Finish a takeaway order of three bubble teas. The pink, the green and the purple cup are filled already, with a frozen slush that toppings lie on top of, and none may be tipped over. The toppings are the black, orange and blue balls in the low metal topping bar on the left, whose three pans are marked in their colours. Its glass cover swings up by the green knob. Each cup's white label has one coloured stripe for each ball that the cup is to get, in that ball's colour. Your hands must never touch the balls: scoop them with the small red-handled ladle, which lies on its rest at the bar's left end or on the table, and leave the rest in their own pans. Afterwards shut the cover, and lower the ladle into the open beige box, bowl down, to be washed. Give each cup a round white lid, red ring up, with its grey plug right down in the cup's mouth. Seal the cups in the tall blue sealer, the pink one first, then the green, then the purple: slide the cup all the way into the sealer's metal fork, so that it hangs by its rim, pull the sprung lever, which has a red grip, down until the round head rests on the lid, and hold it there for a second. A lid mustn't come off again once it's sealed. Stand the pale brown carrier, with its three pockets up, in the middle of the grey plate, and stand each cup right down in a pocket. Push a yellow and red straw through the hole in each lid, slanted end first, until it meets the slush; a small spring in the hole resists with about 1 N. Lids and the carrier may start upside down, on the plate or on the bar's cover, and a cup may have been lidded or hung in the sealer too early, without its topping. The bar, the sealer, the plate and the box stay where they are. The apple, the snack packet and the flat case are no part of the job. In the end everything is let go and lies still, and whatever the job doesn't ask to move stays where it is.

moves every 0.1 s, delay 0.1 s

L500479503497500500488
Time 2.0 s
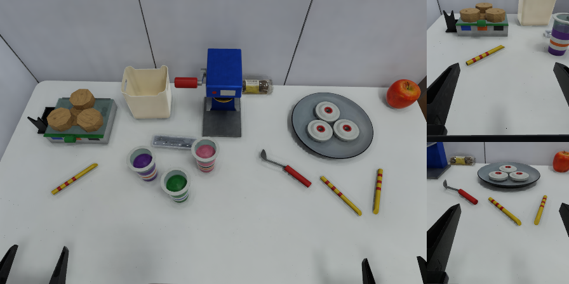C560 R583631268497496600600498503094 L420635273505504600600498495094

L500458505495500500488
L501446514493500500493
L501449522490500501500
L501454531489500501500
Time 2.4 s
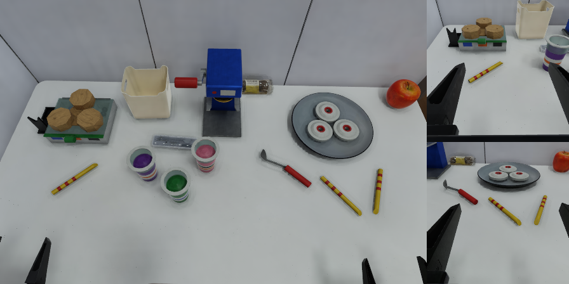C560 R583631268497496600600498503094 L421615277505508600600498495083

L501457537489500500500
L502469539490500500500
L502479539491499500500
L500490539490496500500
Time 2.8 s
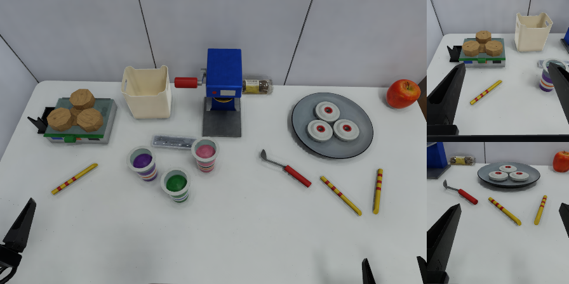C560 R583631268497496600600498503094 L421600289504517599600498497083

L503494539490495499500
L506506539490493497500
L507515539489491497500
L507524536488489497500
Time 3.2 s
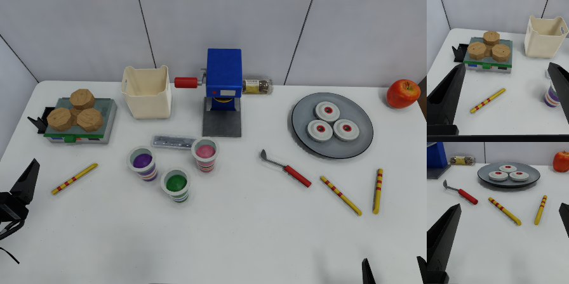C560 R583631268497496600600498503094 L421599303493527596599494509083

L506526535489487497500
L506528534489487497500
L506528534489487497500
L505528533489487497500
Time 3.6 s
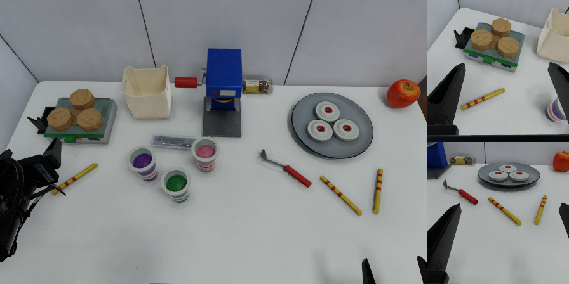C560 R583631268497496600600498503094 L422607315476539589595489530083

L504529532488487498500
L502529532488486498500
L502529533489486498500
L502529533489486498500
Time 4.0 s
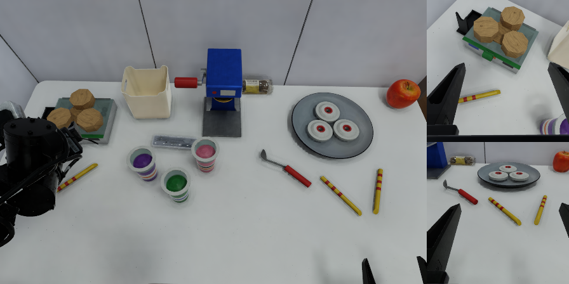C560 R583631268497496600600498503094 L423615326463551578586488549083

L501530533489485497500
L501530533488485497500
L501530532488485498500
L501530532489485498500
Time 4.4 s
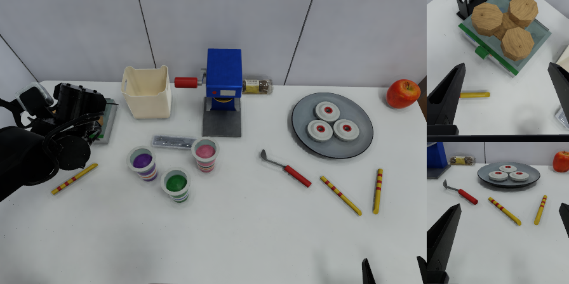C560 R583631268497496600600498503094 L424623338452563562573489568083

L501530532489486498500
L500523522492492499500
L500521519493493500500
L499518515493491499500
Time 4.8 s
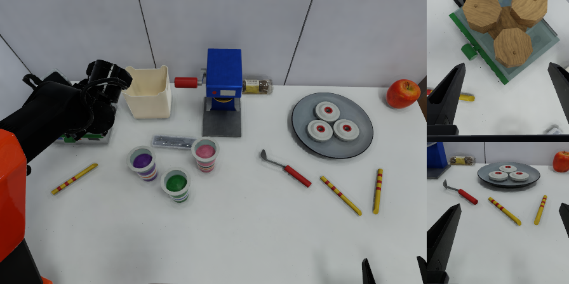C560 R583631268497496600600498503094 L424631346446570547562495578083

L500516518494492498500
L500517514495494499500
L498516511496496500500
L497514507497498500500
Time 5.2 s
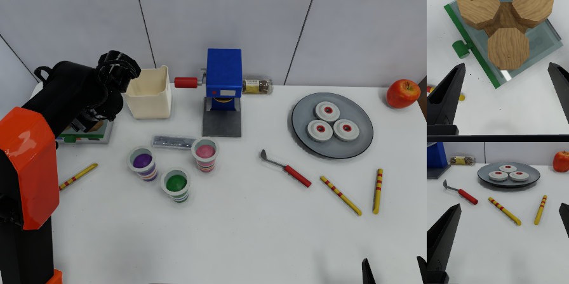C560 R583631268497496600600498503094 L424634351444573540556497583083

L496511505
L496509504499498500500
L497508504499498499500
L497508504499498499500
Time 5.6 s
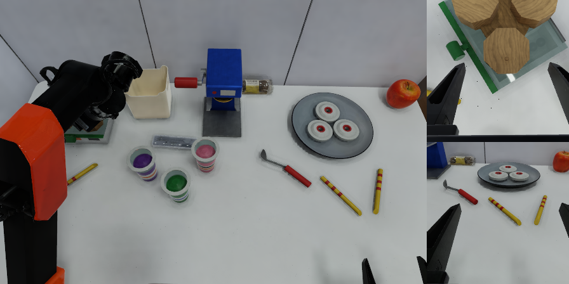C560 R583631268497496600600498503094 L424638353444574537554499584083

L496507504499498500500
L497505502
L498503500
hold
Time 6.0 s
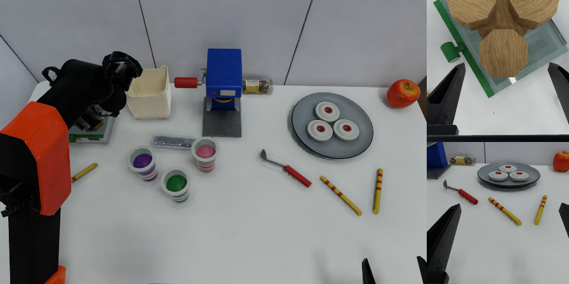C560 R583631268497496600600498503094 L423640354443574536553499585083

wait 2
L495510501
L491520503
L488524503
L489522503
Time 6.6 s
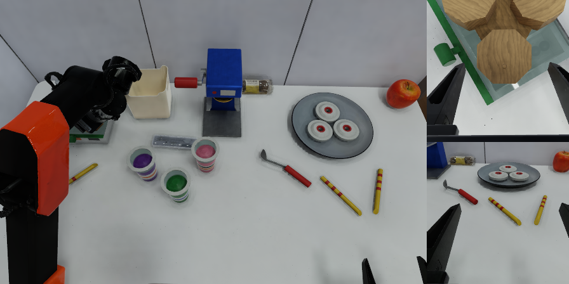C560 R583631268497496600600498503094 L420647356443574535552500585083

L491514502
L494510502
L497505501
hold
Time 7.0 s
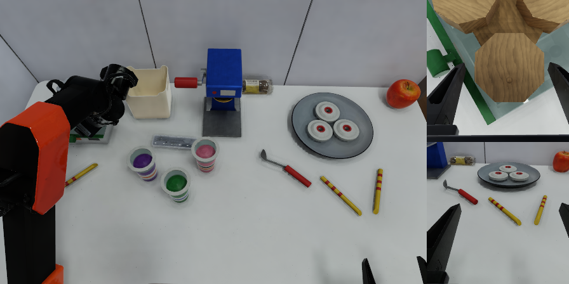C560 R583631268497496600600498503094 L418651356443574535552500585083

L500500500500500500460
L500499500500500500460
L500499500500500500460
L500499500500500500460
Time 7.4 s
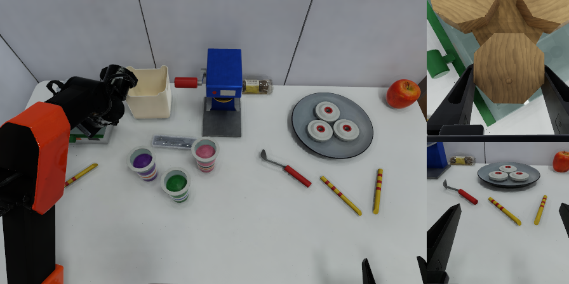C560 R583631268497496600600498503094 L418652356443574535552500585059

L500499500500500500460
L500499501500500500460
L500489500
L500478500
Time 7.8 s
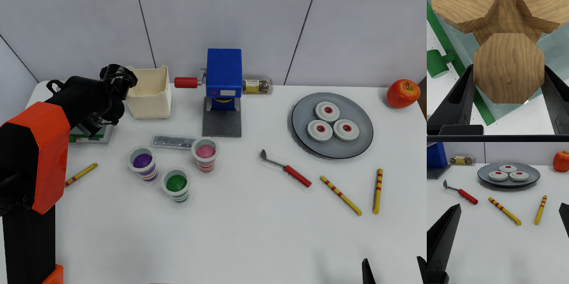C560 R583631268497496600600498503094 L418650356443575534552500585059

L500473501
L500473502
L499485501
L499496501
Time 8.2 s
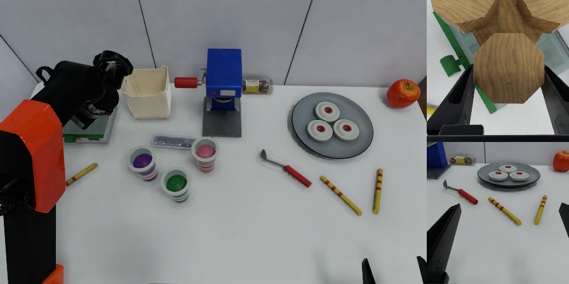C560 R583631268497496600600498503094 L418640357444574536552499585059

hold
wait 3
R500485502498500500487 L508495497503499496490
R500471505496500500487 L516490494506499491490
R500465506496500500493 L519486493507500490490
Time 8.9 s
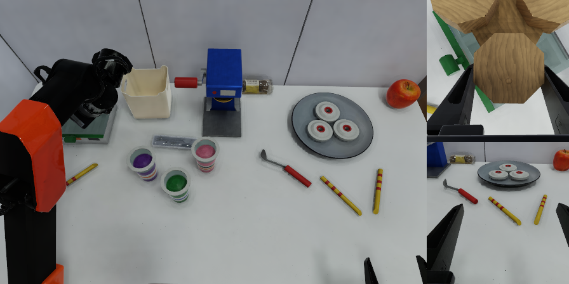C560 R583627269497499600600498503083 L420641355447577536551495586059

R500466509496500500500 L519481492508501490490
R500465512496500500500 L519480491509500489490
R500465515496500500500 L519479490509500488490
R500478510 L513484494507500493490
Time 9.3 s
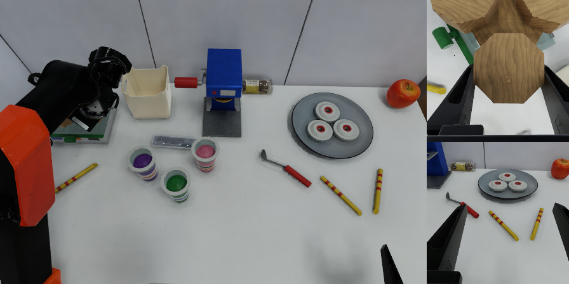C560 R583613273497503600600498503082 L427636352459581542549480585059

R500479513497500500500 L512484493507500493490
R499475518496499500500 L516485490507500490490
R499469523496499500500 L519482487507501488490
R498472525495499500500 L522477484509501486490
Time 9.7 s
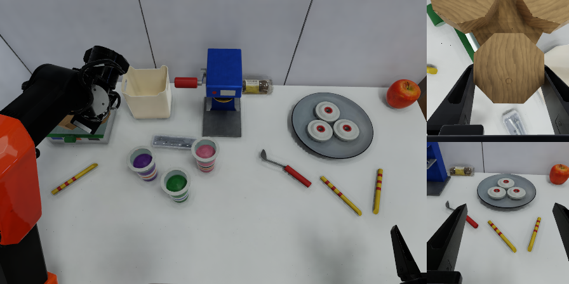C560 R583604280497508600600498504082 L433632349469582548545468583059

R500474528495499500500 L524475481510501483490
R502484519 L516480486507501489490
R499488519497499501500 L515479485507501489490
R490487522495494502500 L521479481508501485490
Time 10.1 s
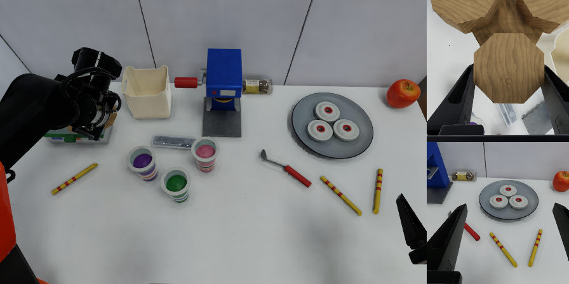C560 R582597288495514599600499506082 L440626344484582555538454580059

R479492518494488504500 L524477475508502482490
R473502509494484505500 L523474473509503482490
R469508500495482505500 L521474472508503482490
R470509497496483506500 L521475470507503482490
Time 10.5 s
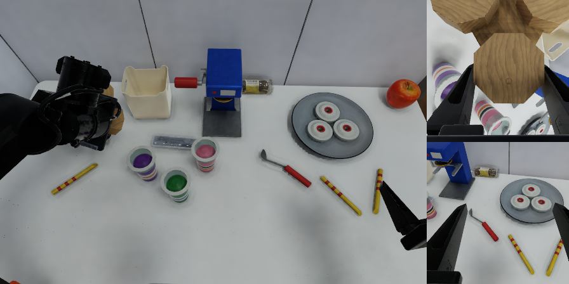C560 R573596292474519595597506525082 L449620334505579561527440575059

R469512495495482506500 L519476469506504482490
R469514495495482506500 L519477468506505482490
R470514496495483506500 L517478467505504483490
R470515495495482505500 L516479466505504483490
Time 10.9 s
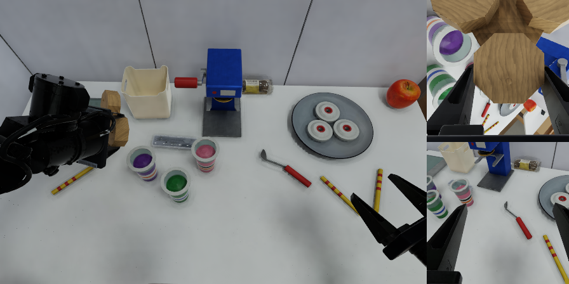C560 R560600290450521584586517548082 L456614323527573564515432572059

R469515495495482505500 L517480466504506482490
R470515496494483505500 L518481467504507481490
R471513501495486504500 L524480477503507481490
R474512507497491503500 L529481485502507481490
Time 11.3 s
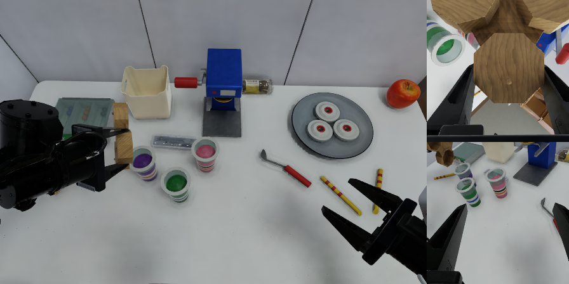C560 R549604289430521569572525565082 L464608311549562562502428570059

R484508505498495501500 L533483498502507483490
R494506501 L534488505501508486490
L536489508500508487490
L537492509498508487490
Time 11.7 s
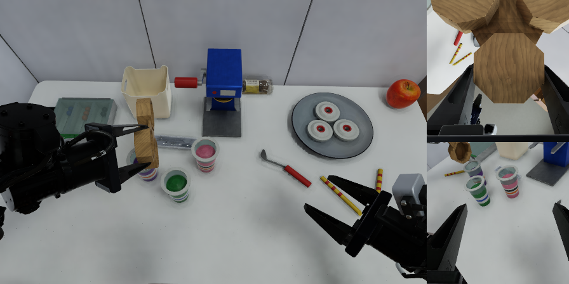C560 R545606291428521566569527567082 L477602312567548557493428569059

L538491507498509487490
L538491506498509487490
L539491504497510487490
L539492503497511487490
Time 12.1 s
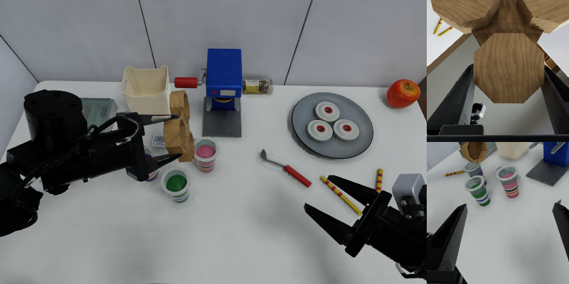C560 R545606291428521566569527567082 L490598313580537547489432572059

L539492501497512488490
L538494499497512488490
L539494496496513488490
L539496493496515489490
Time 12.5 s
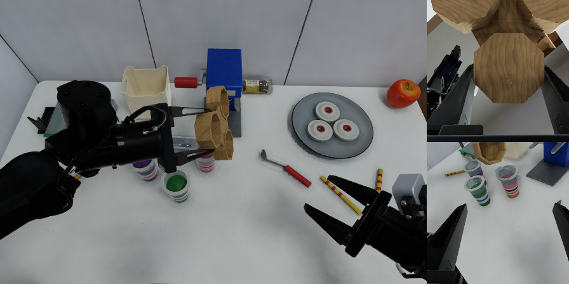C560 R545606291427521565569527567082 L506593312593521530489438578059

L538497490496516489490
L535499490495515490490
L523501493497510494490
L520502493498509496490
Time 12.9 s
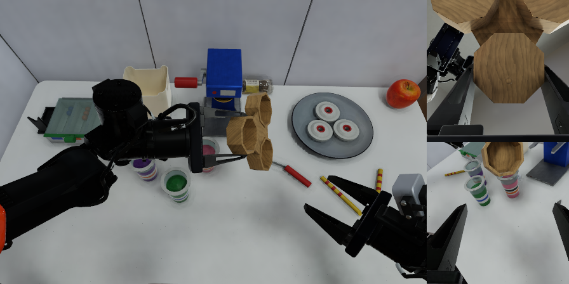C560 R545606291427521565569527567082 L518592308599510510497444583059

L519500490497510495490
L519499489498510494490
L514501492499508496490
L511503493498507498490
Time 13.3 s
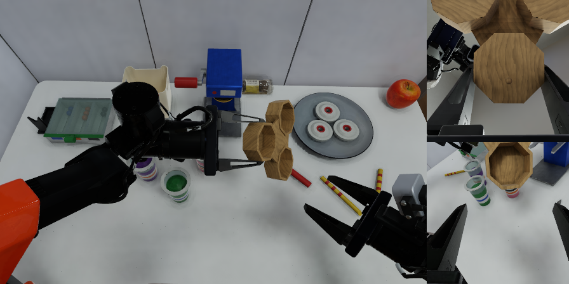C560 R545606291427521565569527567082 L524591304600503498504446584059

L510502494498506498490
L509500494499505498490
L508500493500505498490
L507500493499505498490
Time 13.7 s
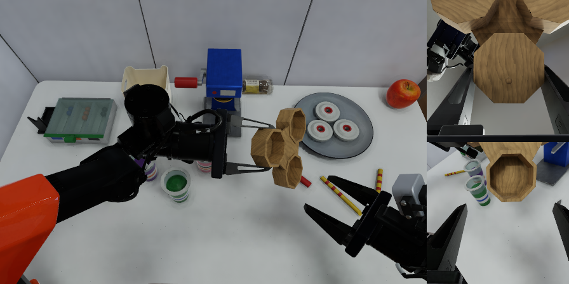C560 R545606291427521565569527567082 L526592303600502492508447585059

L507499493499505498490
L507500494499504498490
L505499496
L502499498
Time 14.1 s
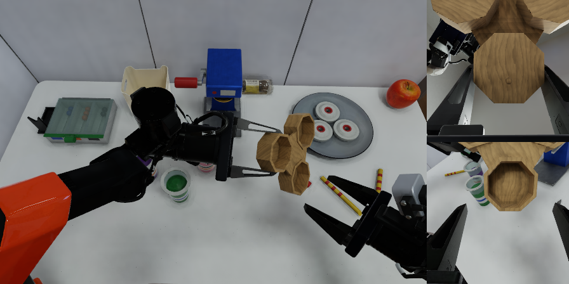C560 R545606291427521565569527567082 L528592301599499487511448585059

hold
L501498498
L501498498
L500498499
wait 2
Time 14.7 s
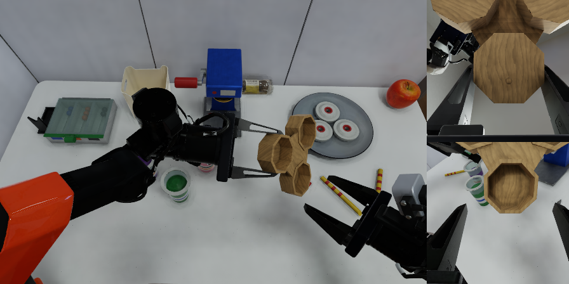C560 R545606291427521565569527567082 L528592300599499486511449585059

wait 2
R493503506
R488505511
R488507510
R490507508
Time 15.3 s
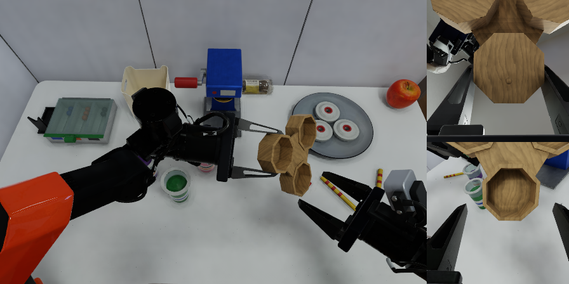C560 R542607294427521565569527568082 L528592300599499486511449585059

R491504507
R491503507
R492503506
R493503505499499500500
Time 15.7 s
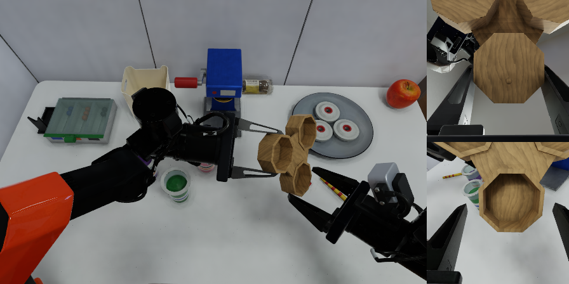C560 R539608297427521565569527568082 L528592300599499486511449585059

R494503504
R494502505
R494501505
R496501503
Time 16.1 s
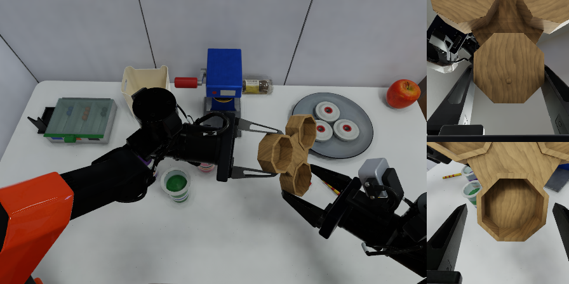C560 R537609298427522565568528568082 L528592300599499486511449585059

hold
R500499500500500500460
R500499500500500500460
R500499501500500500460
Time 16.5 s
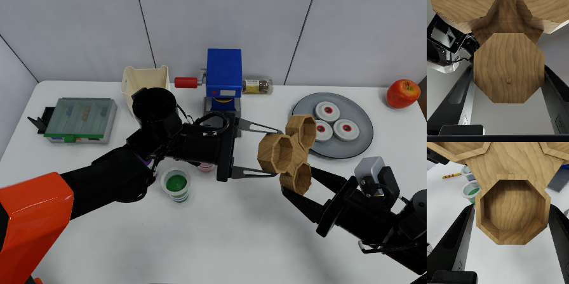C560 R537610298427522565568528568059 L528592300599499486511449585059

R500499501500500500460
R500499500500500500460
R500499500500500500460
hold
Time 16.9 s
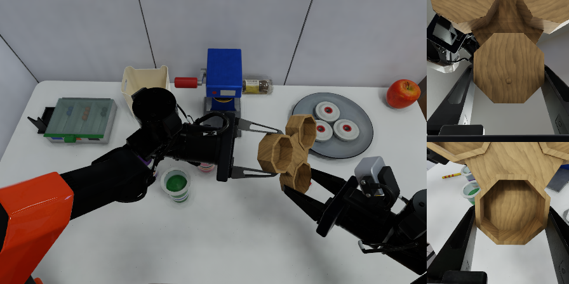C560 R537609298427522565568528568059 L528592300599499486511449585059

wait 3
L501501500500500500520
L501501500500500500520
L500501500500500500516
hold
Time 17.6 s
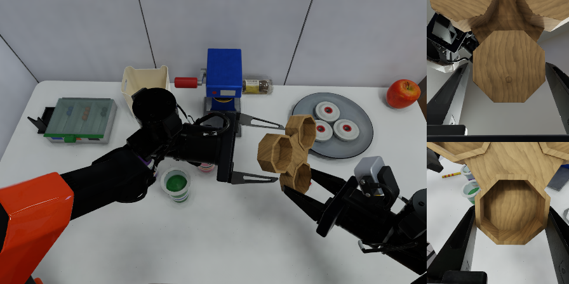C560 R537610298427522564568528568059 L529592300599498486511448585077

hold
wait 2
L491500502
L484500504
L481500505
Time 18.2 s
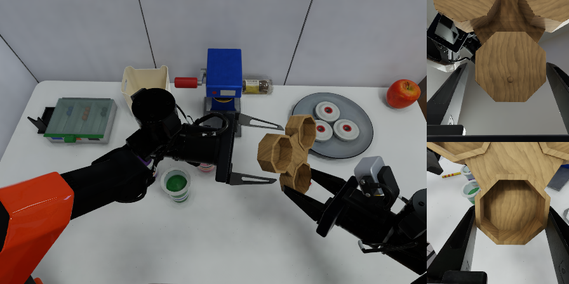C560 R537610298427522564568528568059 L526593301599499485512449585077

L485496503
L487496501
L489497501
L490497501
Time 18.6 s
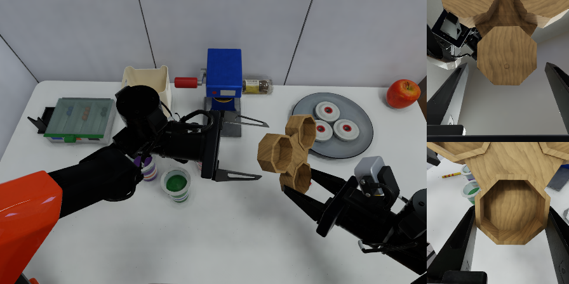C560 R537610298427522564568528568059 L522593302599499485512449585077

L490497501
L490498501
L490498501
L492498500
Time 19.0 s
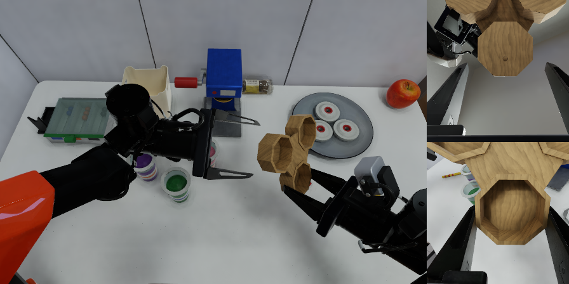C560 R537610298427522564568528568059 L519593303599499486512449585077

L495497500
L497497499
L498498499
L499498499
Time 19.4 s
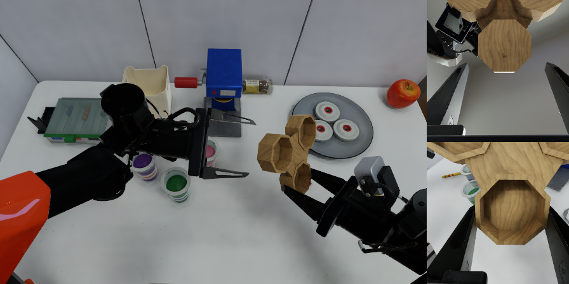C560 R537610298427522564568528568059 L517592303599499486512448585077

L499498499
L499498500
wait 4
R501512497497499494490 L488505502505500505473
R502524494493499488490 L477511505510500510473
R503530491491498484490 L469510508512498513485
R502530490491497483490 L468508508513498513500
